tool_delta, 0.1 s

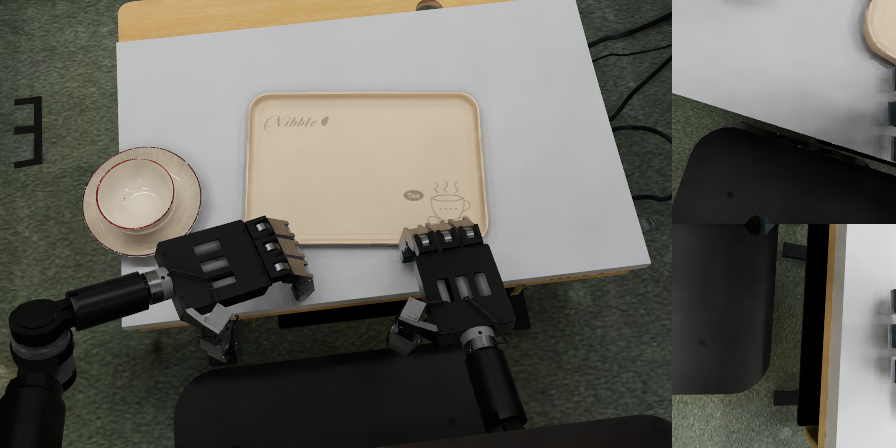R 115 1115 288, -7 96 -26, -47 -27 -84, 114, tips -111 -40 144, -161 -173 131, -136 -195 131, -109 -214 123. L -135 1113 278, -22 95 -23, 40 30 86, 114, tips -112 41 144, -161 175 130, -136 196 130, -110 216 121. Camera 1157, 0 93 36, 100 0 0

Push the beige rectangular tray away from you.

R485482494500500500500t500500500i500500500m500500500r500500500 L515519495500500500500t501500500i501499500m500500500r500500500
